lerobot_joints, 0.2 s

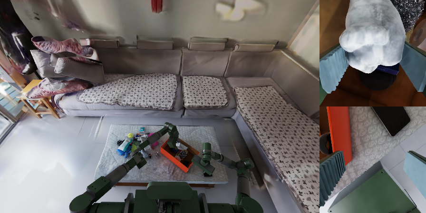R joints 158 -62 -138 -123 78 132 120, 318 -290 175, 14 -11 -98, -64 -77 0, 70. L joints -148 -121 136 -27 -48 76 65, 546 -142 94, -14 -40 -91, -94 34 0, 57. Camera -75 43 1275, 68 -1 -73, 1 -100 2
{"right_j1.pos": 157.6, "right_j2.pos": -61.9, "right_j3.pos": -138.2, "right_j4.pos": -122.6, "right_j5.pos": 77.6, "right_j6.pos": 131.6, "right_j7.pos": 119.7, "right_grip.pos": 81, "left_j1.pos": -148.5, "left_j2.pos": -121.3, "left_j3.pos": 136.5, "left_j4.pos": -26.9, "left_j5.pos": -48.2, "left_j6.pos": 76.1, "left_j7.pos": 65.2, "left_grip.pos": 66}

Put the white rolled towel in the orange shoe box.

{"right_j1.pos": 157.7, "right_j2.pos": -62.1, "right_j3.pos": -138.3, "right_j4.pos": -122.2, "right_j5.pos": 77.6, "right_j6.pos": 131.5, "right_j7.pos": 119.4, "right_grip.pos": 81, "left_j1.pos": -150.1, "left_j2.pos": -121.4, "left_j3.pos": 141.6, "left_j4.pos": -22.6, "left_j5.pos": -54.6, "left_j6.pos": 73.0, "left_j7.pos": 66.7, "left_grip.pos": 81}
